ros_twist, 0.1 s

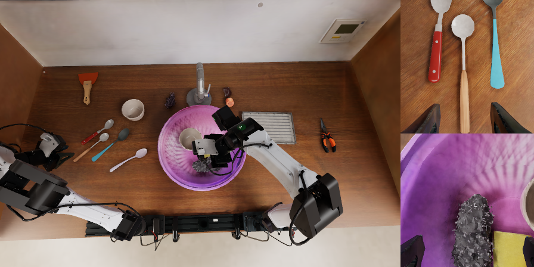R 227 -15 152, -13 50 -85, 98 18 -4, 75. L 280 526 97, 43 -48 -77, -75 -67 0, 40. Camera 28 25 915, 36 -2 -93, -3 -100 1

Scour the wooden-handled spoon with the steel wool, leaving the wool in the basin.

right_twist: {linear: {x: -0.004, y: 0.000, z: -0.002}, angular: {x: 0.00, y: 0.00, z: 0.00}}
right_gripper: {position: 0.076}
left_twist: {linear: {x: 0.000, y: 0.000, z: 0.000}, angular: {x: 0.00, y: 0.00, z: 0.00}}
left_gripper: {position: 0.040}
